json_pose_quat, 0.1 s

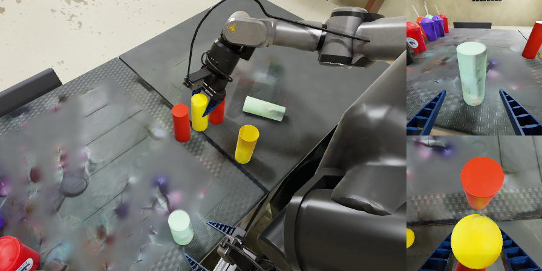R 472 -1 100, 4 47 -88, 100 -3 3, 53. L 168 273 87, 94 20 -26, 21 -98 0, 88. Camera 66 363 767, 40 -38 -84, -68 -74 1
{"right": {"position": [0.472, -0.001, 0.100], "rotation": [0.160, -0.692, -0.679, -0.186], "gripper": 0.053}, "left": {"position": [0.168, 0.273, 0.087], "rotation": [0.064, -0.790, -0.082, -0.604], "gripper": 0.088}}

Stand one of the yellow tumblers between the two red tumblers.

{"right": {"position": [0.471, 0.000, 0.094], "rotation": [0.161, -0.693, -0.678, -0.185], "gripper": 0.036}}
